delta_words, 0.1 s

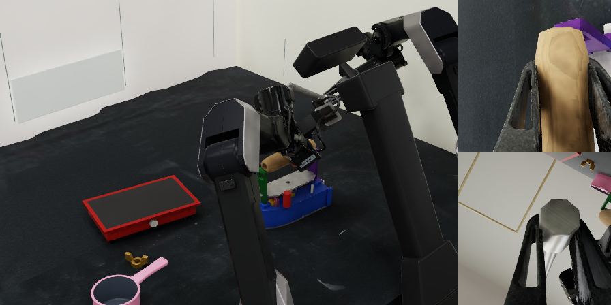R 234 669 1455, -85 42 -31, 50 47 -73, 20. L 156 693 1259, 33 54 77, 54 56 -62, 30. Camera 843, 0 49 87, 100 0 0

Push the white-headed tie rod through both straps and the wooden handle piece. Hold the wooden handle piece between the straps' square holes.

R right 0 close 20 L down 5 away 2 tipaway 0 close 16
